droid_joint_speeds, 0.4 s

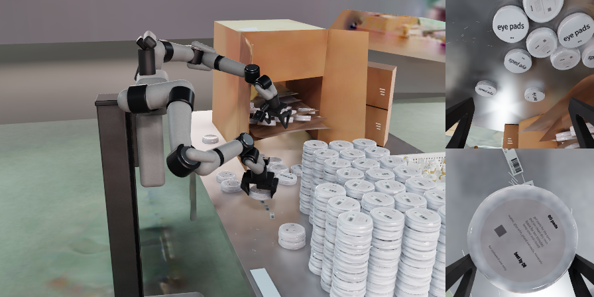R joints -8 57 -31 -135 -2 60 -48, 379 -136 93, 14 35 -93, 92 -40 -1, 85. L joints -70 47 -66 -100 -33 -7 -76, 513 149 275, 29 18 -94, -57 82 -1, 89. Camera -7 -1744 876, 14 93 -34, 99 -15 0

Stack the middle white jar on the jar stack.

[0.33, 0.41, 0.88, 0.14, 0.67, -0.17, 0.09, 0.50, 0.00, 0.00, 0.00, 0.00, 0.00, 0.00, 0.00, 0.00]
